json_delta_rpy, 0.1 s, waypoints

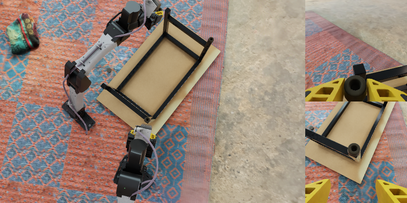R 159 -128 341, 60 35 -72, 51 -86 0, 55. L 605 203 327, 93 -16 -34, -17 -98 -1, 24. Camera 147 -187 1366, 13 12 -98, 69 -73 0

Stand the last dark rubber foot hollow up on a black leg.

{"right": {"position": {"x": 0.7, "y": 0.4, "z": -0.3}, "rotation": {"roll": 0.2, "pitch": -0.1, "yaw": 0.1}, "grip": 0.59}, "left": {"position": {"x": 34.4, "y": -10.6, "z": -11.2}, "rotation": {"roll": -1.3, "pitch": -5.3, "yaw": 0.4}, "grip": 0.11}}
